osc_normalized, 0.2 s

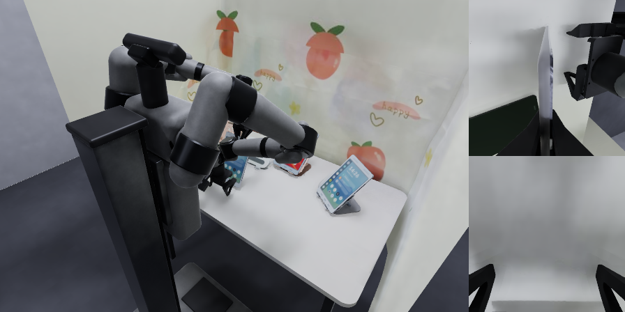R 245 56 15, 6 1 -100, -5 100 1, 90. L 375 61 174, -42 -2 -91, -91 -5 42, 7. Camera -357 -537 751, 63 53 -57, 65 -76 0

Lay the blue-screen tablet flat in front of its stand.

[0.000, 0.000, 0.000, 0.000, 0.000, 0.000, -0.98, -0.058, -0.015, -0.027, -0.011, 0.045, 0.001, 1.00]
